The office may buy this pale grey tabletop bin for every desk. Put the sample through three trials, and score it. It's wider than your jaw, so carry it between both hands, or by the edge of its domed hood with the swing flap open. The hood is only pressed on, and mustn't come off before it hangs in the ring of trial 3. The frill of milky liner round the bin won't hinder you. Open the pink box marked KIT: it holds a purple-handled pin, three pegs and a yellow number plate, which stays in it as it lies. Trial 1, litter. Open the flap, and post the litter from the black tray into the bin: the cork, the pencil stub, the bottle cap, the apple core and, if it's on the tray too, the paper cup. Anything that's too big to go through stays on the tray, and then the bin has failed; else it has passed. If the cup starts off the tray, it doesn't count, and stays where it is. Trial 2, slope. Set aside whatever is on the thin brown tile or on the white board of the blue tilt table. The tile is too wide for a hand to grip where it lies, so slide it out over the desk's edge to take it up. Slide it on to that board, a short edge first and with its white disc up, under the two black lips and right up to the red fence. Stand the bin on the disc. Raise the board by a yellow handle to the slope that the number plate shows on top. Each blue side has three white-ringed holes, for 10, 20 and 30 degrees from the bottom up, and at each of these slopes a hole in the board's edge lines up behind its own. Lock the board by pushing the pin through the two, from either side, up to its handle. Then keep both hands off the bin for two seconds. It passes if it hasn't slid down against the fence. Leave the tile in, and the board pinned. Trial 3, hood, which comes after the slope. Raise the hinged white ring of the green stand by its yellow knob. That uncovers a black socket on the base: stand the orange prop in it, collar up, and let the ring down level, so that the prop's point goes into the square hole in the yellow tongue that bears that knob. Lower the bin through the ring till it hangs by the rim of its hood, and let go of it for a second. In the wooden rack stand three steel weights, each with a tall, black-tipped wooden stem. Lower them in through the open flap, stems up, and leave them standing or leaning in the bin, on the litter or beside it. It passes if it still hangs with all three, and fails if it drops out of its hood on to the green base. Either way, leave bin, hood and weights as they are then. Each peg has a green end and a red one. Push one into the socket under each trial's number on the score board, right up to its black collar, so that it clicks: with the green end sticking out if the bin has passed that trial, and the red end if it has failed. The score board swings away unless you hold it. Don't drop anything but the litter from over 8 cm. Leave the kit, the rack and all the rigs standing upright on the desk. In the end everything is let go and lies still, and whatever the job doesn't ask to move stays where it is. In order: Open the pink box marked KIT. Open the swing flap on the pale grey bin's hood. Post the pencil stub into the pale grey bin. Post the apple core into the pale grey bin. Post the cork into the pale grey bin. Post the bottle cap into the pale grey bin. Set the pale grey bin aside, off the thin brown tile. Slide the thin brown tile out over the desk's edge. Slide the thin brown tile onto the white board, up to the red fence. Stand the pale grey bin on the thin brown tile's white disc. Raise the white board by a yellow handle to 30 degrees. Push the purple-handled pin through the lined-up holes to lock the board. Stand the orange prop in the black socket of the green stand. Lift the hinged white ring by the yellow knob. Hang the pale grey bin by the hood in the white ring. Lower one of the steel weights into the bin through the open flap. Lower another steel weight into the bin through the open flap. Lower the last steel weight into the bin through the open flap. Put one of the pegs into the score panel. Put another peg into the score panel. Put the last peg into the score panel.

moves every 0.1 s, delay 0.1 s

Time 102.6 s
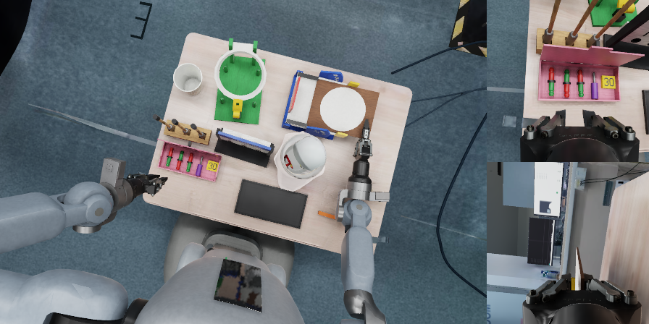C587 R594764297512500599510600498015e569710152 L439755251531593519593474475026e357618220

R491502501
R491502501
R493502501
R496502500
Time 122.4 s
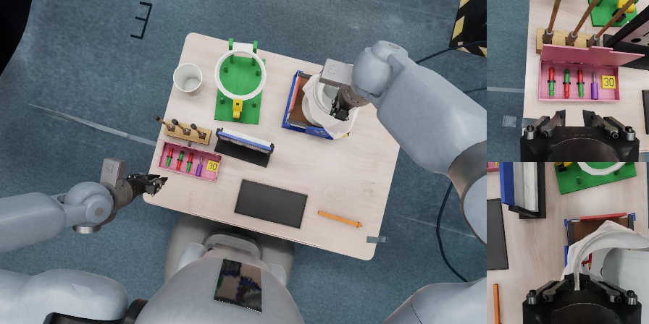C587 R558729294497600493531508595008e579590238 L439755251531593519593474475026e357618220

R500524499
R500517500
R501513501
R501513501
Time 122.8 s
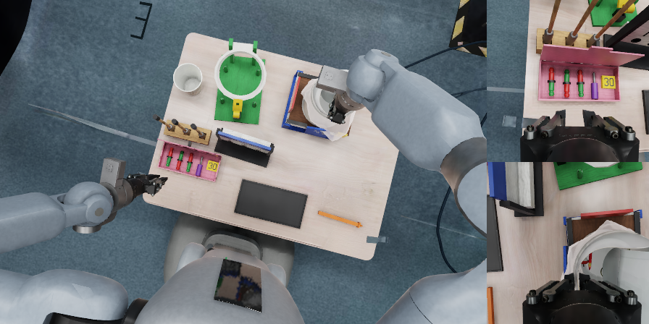C587 R558736294497600493531508595008e581595240 L439755251531593519593474475026e357618220

R500508500
R500504500
R501502500500500500515
R501502500500500500515
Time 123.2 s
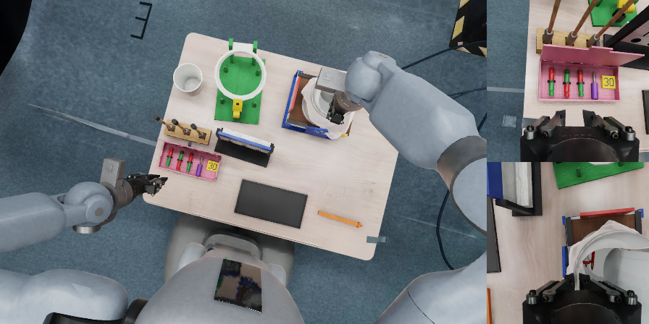C587 R558738294497600493531508595008e581597241 L439755251531593519593474475026e357618220

R500501500500500500513
hold
R500502499
R500502499
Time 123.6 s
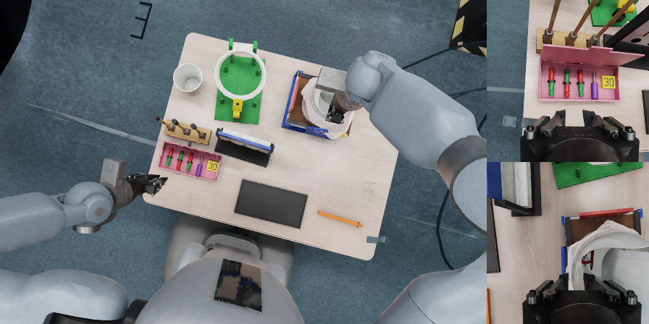C587 R558738294497600493532508595021e581596240 L439755251531593519593474475026e357618220

R500502499
R500494499
R500486499
R500474499e506486489
R500468498e507483487
R500472499
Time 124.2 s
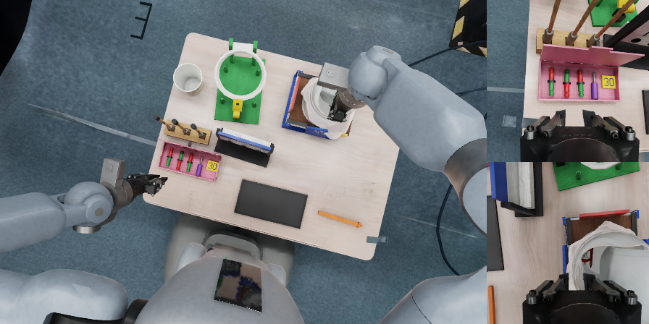C587 R558731294497600493532508595021e582593238 L439755251531593519593474475026e357618220

R500478499
R501489498
R501496498
R500501497
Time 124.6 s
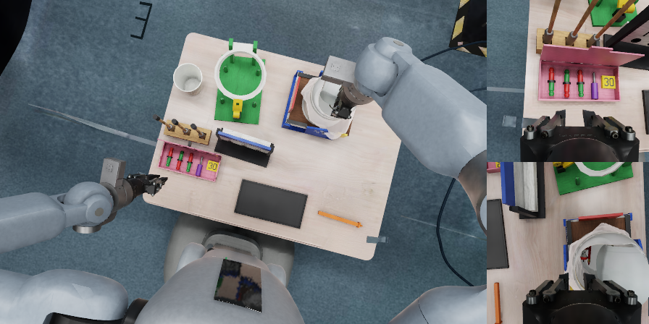C587 R558723295497600493531507595021e582589235 L439755251531593519593474475026e357618220

R500501498
hold
hold
R501501498
R501501498
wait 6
R507501495501500504500
R513501490503500508500
R523503485505500512500
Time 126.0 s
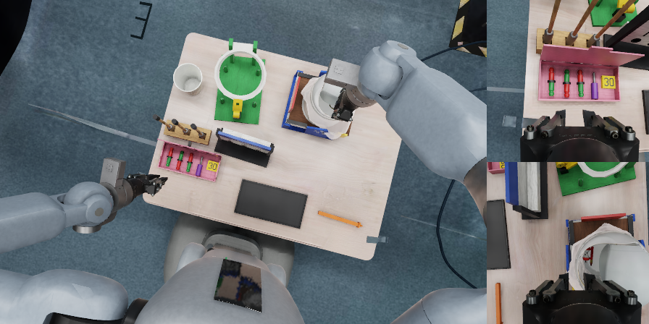C587 R560724292491599495531508595021e589590231 L439755251531593519593474475026e357618220

R525505482507499516500
R528510482507500517500
R528513483507500517500
R527519487507499517500e540534467
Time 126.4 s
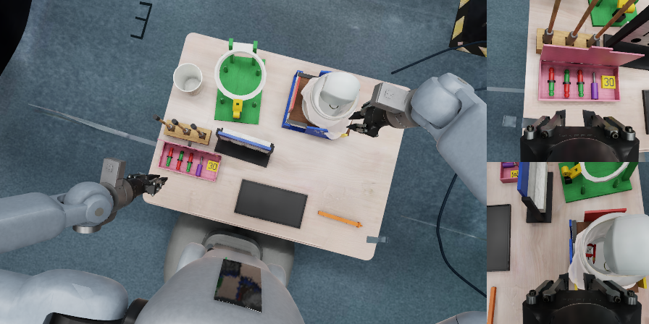C587 R570727286467594504527505596021e605595217 L439755251531593519593474475026e357618220

R529523489506500517500e535541472
R518515495504501511500
R517517499504501510500
R516521500506499514500
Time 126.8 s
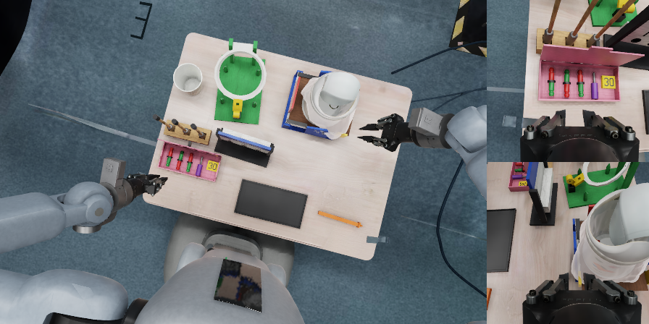C587 R577733282451587510525504597021e616607209 L439755251531593519593474475026e357618220

R520523496503501510500
R515525500503501509500
R507525506506500513500
R511527500503501510500e503543500
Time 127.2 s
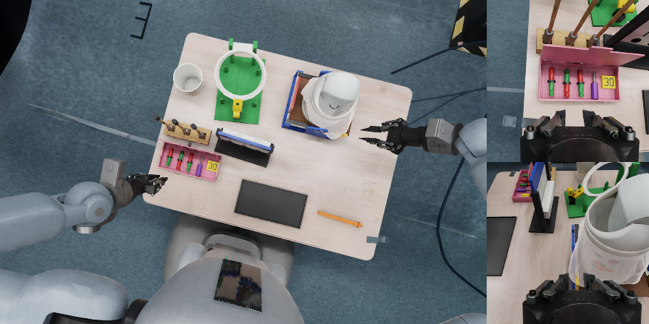C587 R581743282434574515523502597021e618621209 L439755251531593519593474475026e357618220

R509524502502501507500e501540499
R503517508504500508500
R501519504503500507500
R503516504503501505500
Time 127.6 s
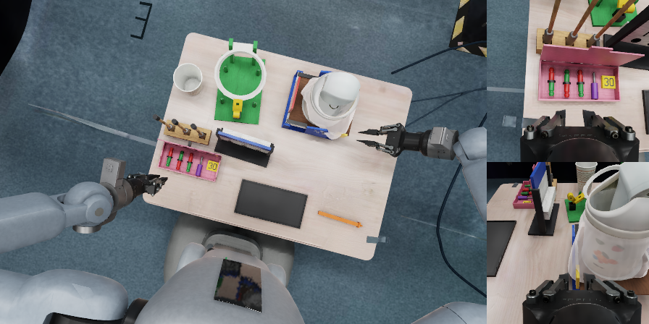C587 R583752282426565517523501597021e618637210 L439755251531593519593474475026e357618220

R502511505502501504500e498526496
R500509504501501503500e499524494
R499506505502501503500
R500506503501500503500
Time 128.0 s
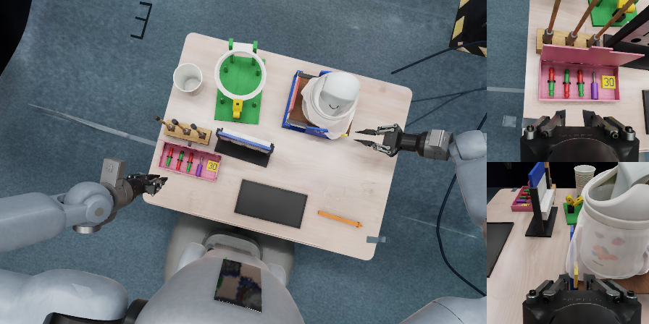C587 R582755283423561518523501597021e617645210 L439755251531593519593474475026e357618220

R499506503501500503500
R498507504502501502500e497517497
R499506503501501502500e498517494
R500502502
